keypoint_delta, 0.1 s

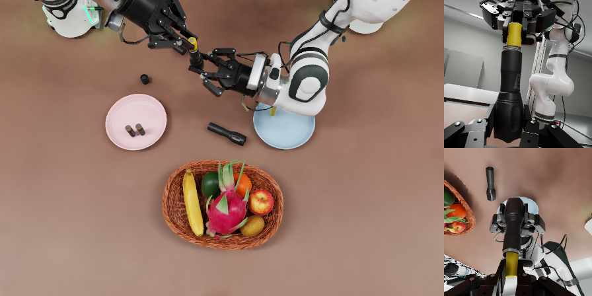R -87 667 494, 68 72 -12, 30 -12 95, 18. L -82 772 508, -93 -27 24, 29 -18 94, 38. Camera 1050, -2 94 33, 100 2 0

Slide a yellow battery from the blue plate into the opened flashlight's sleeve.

R496502492509498525498500491 L501502500488508463511495534
